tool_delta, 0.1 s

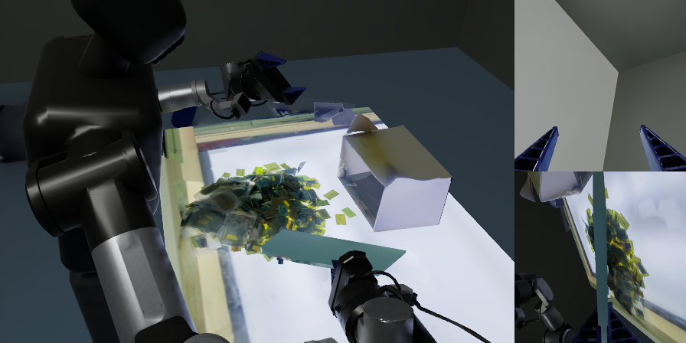R 152 706 617, -2 42 91, -19 89 -42, 7. L 76 462 940, 46 -44 -77, 61 79 -9, 75. Camera 895, 0 61 79, 100 0 0

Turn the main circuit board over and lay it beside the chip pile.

R503527513485500491493 L501503500499500500501
